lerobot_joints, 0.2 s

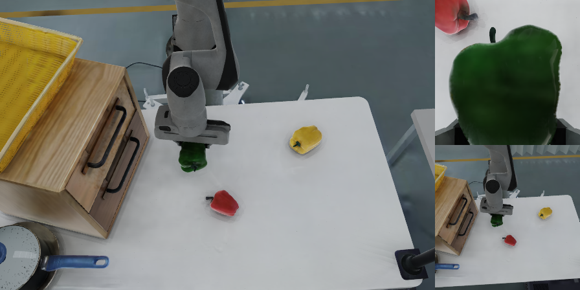R joints -6 16 2 -142 -2 157 54, 474 -30 98, -1 0 -100, -20 -98 0, 62. Camera 981 12 997, -48 2 -88, 9 100 -2
{"j1.pos": -5.9, "j2.pos": 15.9, "j3.pos": 2.0, "j4.pos": -141.5, "j5.pos": -1.6, "j6.pos": 157.1, "j7.pos": 54.1, "grip.pos": 80}

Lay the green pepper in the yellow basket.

{"j1.pos": -5.8, "j2.pos": 15.6, "j3.pos": 1.9, "j4.pos": -141.5, "j5.pos": -1.8, "j6.pos": 157.0, "j7.pos": 54.0, "grip.pos": 74}
